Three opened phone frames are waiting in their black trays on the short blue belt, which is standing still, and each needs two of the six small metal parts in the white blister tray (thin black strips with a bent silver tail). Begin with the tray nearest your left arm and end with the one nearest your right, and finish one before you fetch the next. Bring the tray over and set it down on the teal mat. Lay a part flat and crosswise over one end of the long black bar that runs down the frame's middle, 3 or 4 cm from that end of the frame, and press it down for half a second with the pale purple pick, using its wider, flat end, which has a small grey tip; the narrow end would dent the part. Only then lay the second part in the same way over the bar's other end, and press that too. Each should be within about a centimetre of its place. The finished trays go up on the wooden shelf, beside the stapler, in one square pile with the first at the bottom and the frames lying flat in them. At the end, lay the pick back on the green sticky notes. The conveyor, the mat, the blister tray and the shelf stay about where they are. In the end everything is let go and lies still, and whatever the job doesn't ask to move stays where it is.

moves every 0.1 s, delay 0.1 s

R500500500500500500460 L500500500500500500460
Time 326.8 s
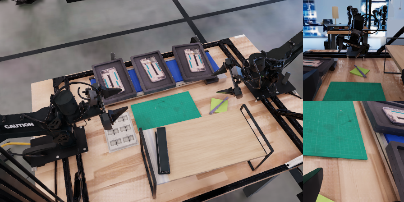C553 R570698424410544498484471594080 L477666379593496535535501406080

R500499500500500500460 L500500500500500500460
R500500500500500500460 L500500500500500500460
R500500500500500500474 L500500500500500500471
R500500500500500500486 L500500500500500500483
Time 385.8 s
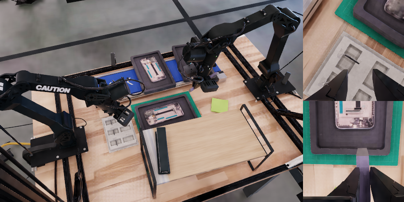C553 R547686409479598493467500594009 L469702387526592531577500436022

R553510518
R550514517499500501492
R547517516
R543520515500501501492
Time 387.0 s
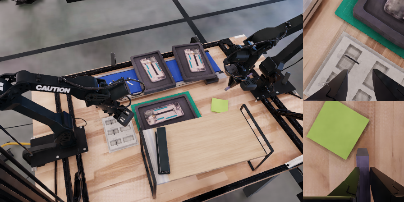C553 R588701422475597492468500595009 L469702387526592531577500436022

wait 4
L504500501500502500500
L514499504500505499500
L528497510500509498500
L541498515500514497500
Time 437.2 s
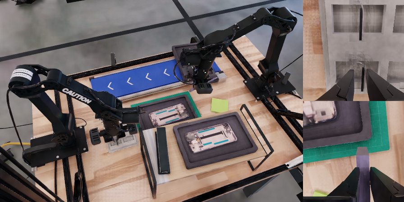C553 R548701420486599498485499599009 L464718363500600500595500531010

L500487500
L500493500
L500498500
hold
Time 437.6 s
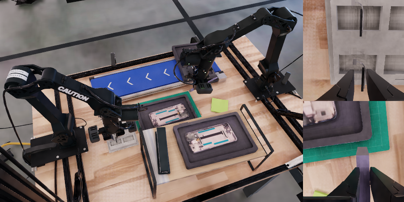C553 R548701420486599498485499599009 L464714363500600500595500531010

hold
L504498501
L513495504
L526490508500499499490
L537487514
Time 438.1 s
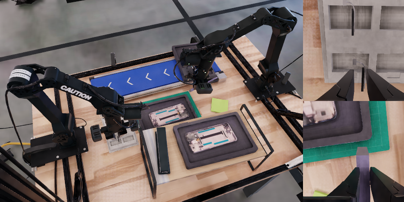C553 R548701420486599498485499599009 L467713365500600500595500531010

L545486519501499500490
L551488524
L553491528500499500490
L552494532500498499490
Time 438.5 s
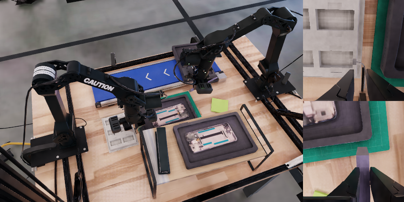C553 R548701420486599498485499599009 L486708372500600500594500533010

L547497532
L541501532
L533503528500499500491
L524503522
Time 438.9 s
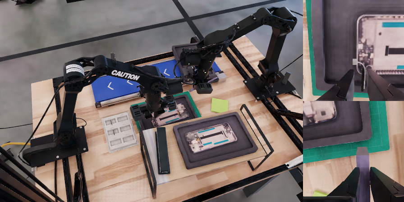C553 R548701420486599498485499599009 L504708385500600500594500534010

L515503513
L506502505
hold
hold
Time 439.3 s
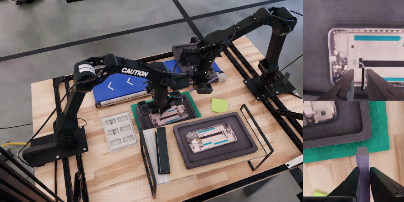C553 R548701420486599498485499599009 L509709390500600500593500536010

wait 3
L500504500
L500509500
L499508499
L500507500
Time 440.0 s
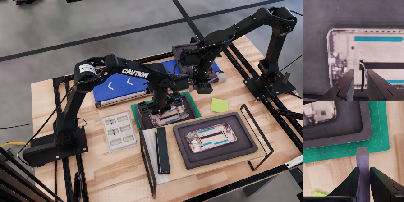C553 R548701420486599498485499599009 L509711390500600500594500535010

L500509500
L500508499
L499507500
L500505500
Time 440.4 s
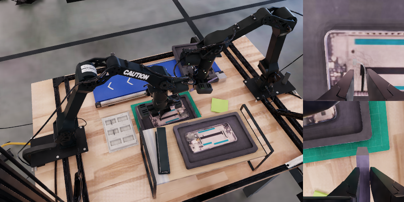C553 R548701420486599498485499599009 L509714390500600500594500535010

L500504500
L500503499
hold
hold
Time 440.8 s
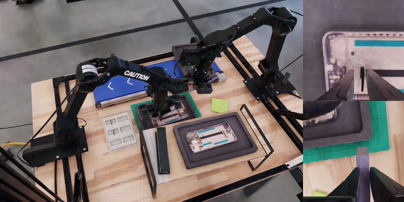C553 R548701420486599498485499599009 L509716390500600500594500535010

L500500500500500500514
L499501500500500500514
L500500500500500500511
hold
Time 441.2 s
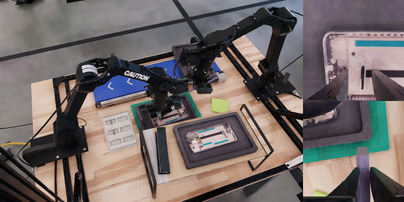C553 R548701420486599498485499599009 L509716390500600500594500535022

hold
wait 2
L500496500
L500492501
L500488500
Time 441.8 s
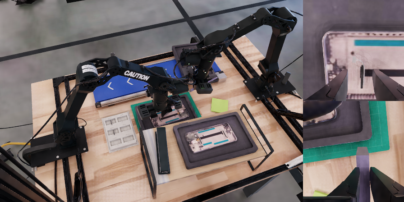C553 R548701420486599498485499599009 L509715390500600500594500535022

L500486500
L500484499
L500488500
L500495500
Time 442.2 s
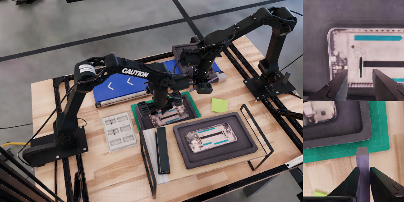C553 R548701420486599498485499599009 L509710390500600500594500535022

hold
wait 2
L498499500501501500500
L495496498502506499500
L489492497504511498500
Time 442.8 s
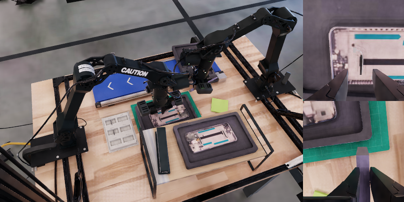C553 R548701420486599498485499599009 L509709390500600500594500534022

L483489497506516498500
L479487496508520497500
L474487495509523497500
L470488495510526497500
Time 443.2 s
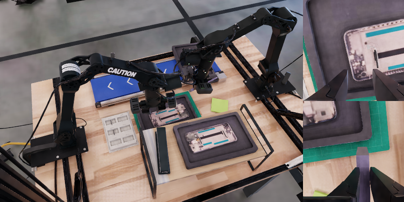C553 R548701420486599498485499599009 L502704388505600508599494510022

L468490495511527497500
L466493495513527498500
L467496496513526498500
L467500496513525499500
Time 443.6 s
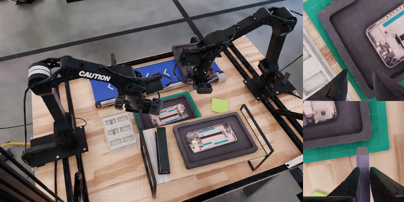C553 R548701420486599498485499599009 L489700386515597519596491472022

L470502497512523499500
L474504498512520500500
L478505499510516500500
L484505499508512501500
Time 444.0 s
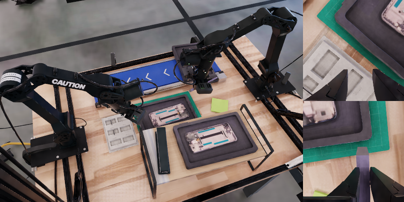C553 R548701420486599498485499599009 L477701385523593528582497443022

L491502500504507500500
L497500500502503500500
hold
hold
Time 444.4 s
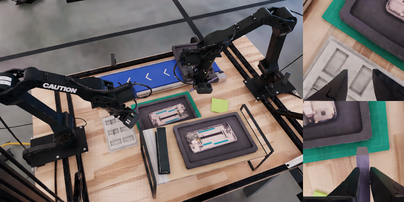C553 R548701420486599498485499599009 L474701385526592531576500436022

hold
hold
R498500498
R491499495500498500492
R482497490500497500492
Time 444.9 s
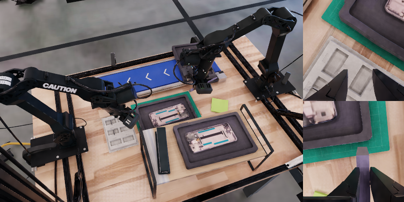C553 R547701420486599498485499599009 L474701385526591531576500435022

R474495485500496500492
R468495480500495500492
R465497476500495500492
R464499473500494501492
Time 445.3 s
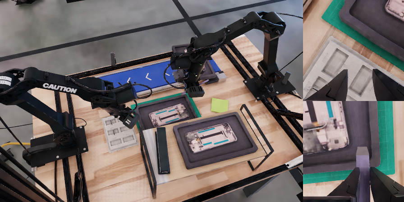C553 R536700413486599498479499598009 L474701385526591531576500436022

R464502470500494501492
R466504469500494500492
R470507470500494500492
R474508472500494500492
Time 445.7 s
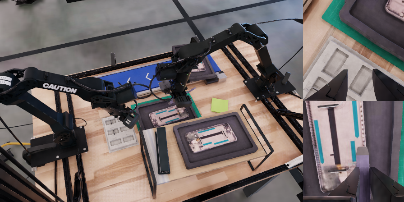C553 R523702402486599497471499596009 L474701385526591531576500436022

R479509474500494500492
R484508478500496500492
R489507482500497500492
R494504490
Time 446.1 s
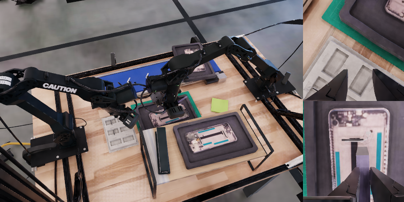C553 R515706392486599496465499594009 L474701385526591531576500436022

R498501496
hold
hold
hold
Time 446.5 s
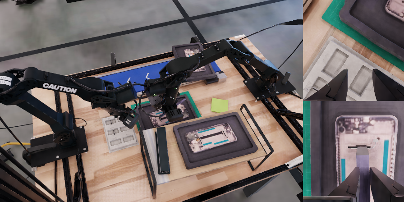C553 R514707390486599496464499593009 L474701385526591531576500436022

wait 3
R499502500
R499503500
R500505499
R500505499500500499492
R500505499
R499504500
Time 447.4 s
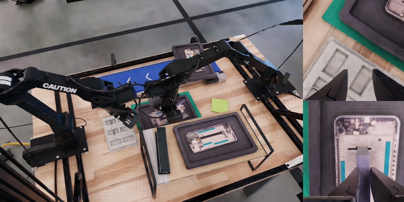C553 R514709390487599496464499593009 L474701385526591531576500436022

R500503500500500499492
R500503500
R499503500
R500504500
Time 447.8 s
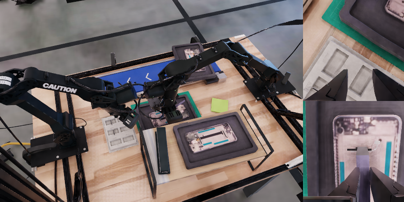C553 R514710390488599496464499593009 L474701385526591531576500436022

R500503500
R501503499
R500503500
R500503500
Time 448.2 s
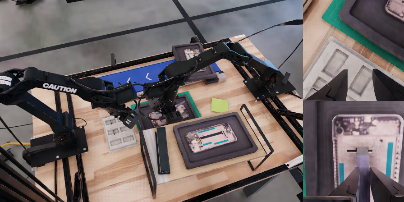C553 R514711390488599496464499593009 L474701385526591531576500436022

R500503500
R500502499
R500502500
hold
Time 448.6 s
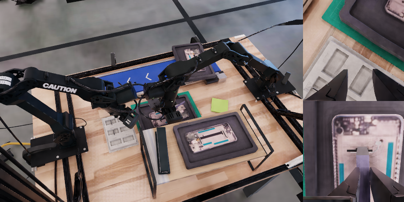C553 R514711390488599496464499593009 L474701385526591531576500436022

R500502500
R500502500
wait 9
R500497500
R500492501
R499487500
R499484500
R499486500
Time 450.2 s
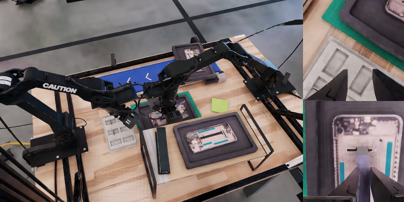C553 R513709390488599496464499593009 L474701385526591531576500436022

R500492500
R500497500
R500497500
R501498500
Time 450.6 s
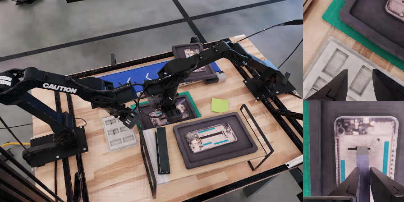C553 R513707390488599496464499593009 L474701385526591531576500436022

R500497500
R500497501
R499497500
hold
hold
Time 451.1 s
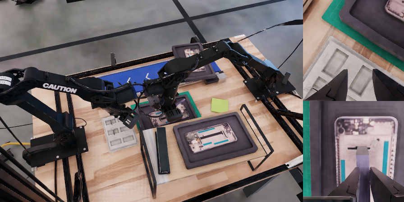C553 R513707390488599496464499593009 L474701385526591531576500436022

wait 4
R500499500
R502496500
R504494500500500501492
R506492500500500502492
R508489500500500504492
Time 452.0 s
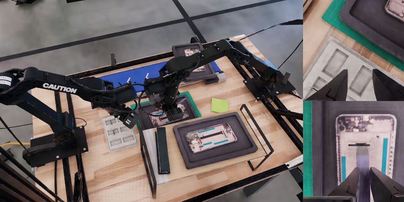C553 R514705390487599496464499593009 L474701385526591531576500436022

R511487500499500504492
R514485501499500504492
R517485503499500505492
R519485503499500506492
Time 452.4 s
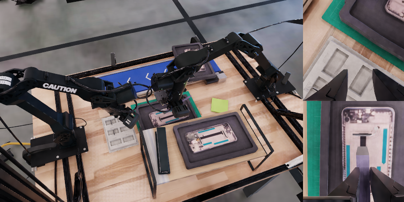C553 R519699390482598495464498593009 L474701385526591531576500436022

R522486504499501506492
R525486505498501506492
R528489507498501506492
R531491508498500506492
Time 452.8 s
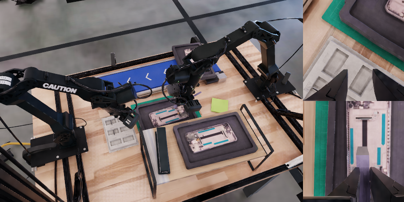C553 R528693392473596493465497593009 L474701385526591531576500436022

R533494509498500507492
R534497510498501507492
R535500511497501507492
R535503512497501506492
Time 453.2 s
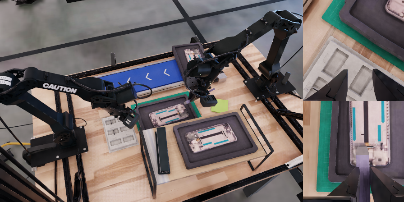C553 R542690395464593490465497594009 L474701385526591531576500436022

R536506513497500506492
R534508513497500507492
R534512513498501507492
R532514512498501506492
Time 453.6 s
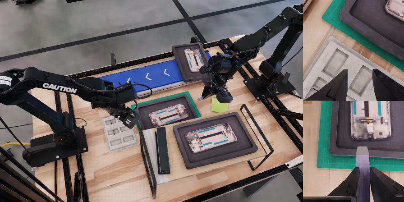C553 R556692401455588486466497594009 L474701385526591531576500436022

R530516512497501505492
R527517512497500505492
R525518511498500505492
R522517510498501504492
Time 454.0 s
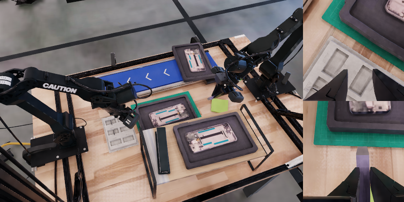C553 R568698405448584484467498594009 L474701385526591531576500436022

R518515508498501504492
R514513507498501503492
R512511505498500503492
R509509504
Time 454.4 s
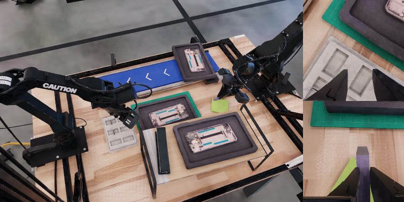C553 R575704408444581482467499595009 L474701385526591531576500436022

R505506502
R501502501
hold
hold
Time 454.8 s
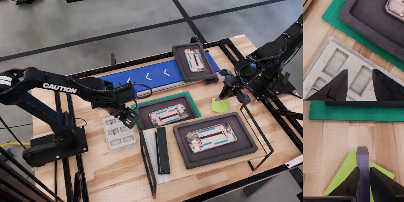C553 R577706409443580481468499595009 L474701385526591531576500436022

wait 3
R497504499
R494509497500500501492
R493512497
R493512498500500501492
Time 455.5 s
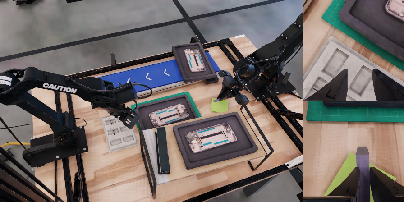C553 R575708409442580481468499595009 L474701385526591531576500436022

R493511498
R492512497500500501492
R492512497
R492511497499500502492
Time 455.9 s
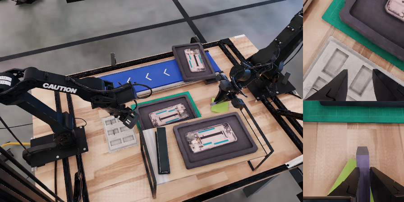C553 R572713408441579481468499595009 L474701385526591531576500436022

R493512498
R493512498
R495508499
R499506499
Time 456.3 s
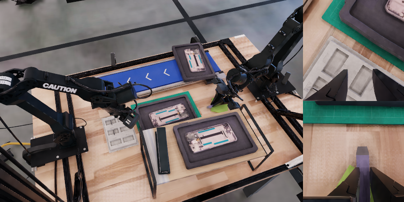C553 R569717407440578481468499595009 L474701385526591531576500436023

R500504500
R500503500
hold
hold
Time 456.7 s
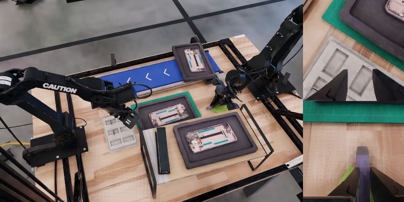C553 R569719407440578481468499595009 L474701385526591531576500436023

R501501501500500500515
R501501500500500500515
R500500500500500500512
hold
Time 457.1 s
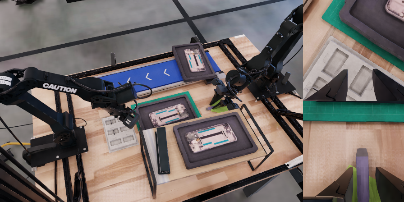C553 R569719407440578481468499595022 L474701385526591531576500436023

hold
hold
hold
R499496500
R500492500
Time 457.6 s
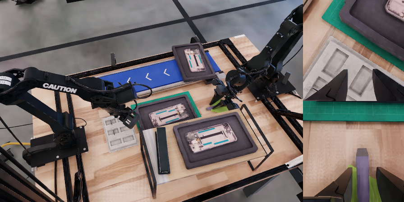C553 R569719407440578481468499595022 L474701385526591531576500436023

R500488500
R500487500
R500485500
R500484500
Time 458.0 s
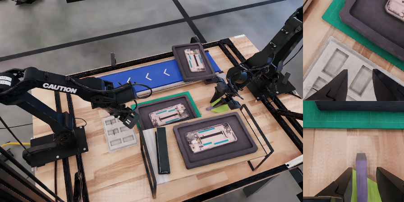C553 R569714407440578481468499595022 L474701385526591531576500436023

R500489500
R500489500
R500487500
R499485500
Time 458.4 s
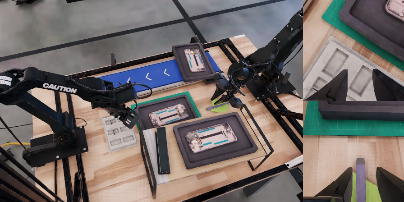C553 R569709407440578481468499595022 L474701385526591531576500436023

R500486500
R500489500
R500495500
hold
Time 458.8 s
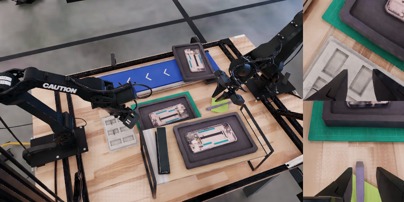C553 R569704407440578481468499595022 L474701385526591531576500436023

hold
hold
R498500504500503500500
R492499517500512498500
R485499534499524496500
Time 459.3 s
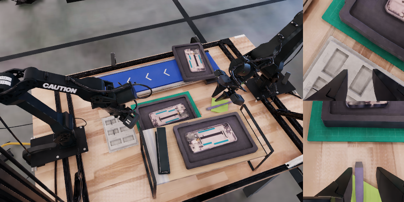C553 R568704408440578482471499596022 L474701385526591531576500436023

R482499553498537494500
R483498566497546494500
R488497576498552495500
R496496582498555496500
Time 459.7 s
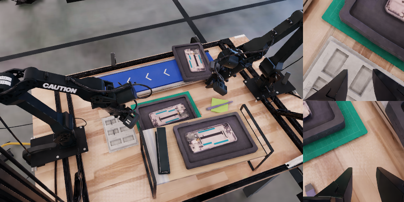C553 R562703430444582512524502597022 L474701385526591531576500436023

R505495584499555498500
R514495580501552499500
R519494572502548500500
R521494559502540500500
